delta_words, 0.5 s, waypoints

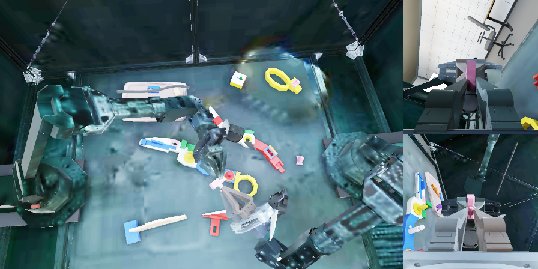R 52 626 104, -62 -10 77, 30 -95 12, 9. L 38 627 138, 34 -2 -94, -33 94 -14, 11. Camera 795, -1 93 37, 100 1 0

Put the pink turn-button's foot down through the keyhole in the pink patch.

R right 1 away 1 tipaway 0 open 20 L right 0 tipaway 0 close 11
